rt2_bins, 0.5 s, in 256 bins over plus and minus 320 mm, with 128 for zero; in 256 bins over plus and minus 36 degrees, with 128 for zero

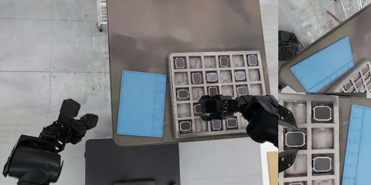R 323 -222 -118, -1 21 -98, 100 5 0, 51. L 294 228 -84, 28 -52 -81, -56 -77 30, 0. Camera 281 190 843, 12 -15 -98, -2 -99 14

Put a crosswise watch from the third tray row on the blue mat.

0 141 142 138 128 128 128 144 128 128 128 128 128 128 255
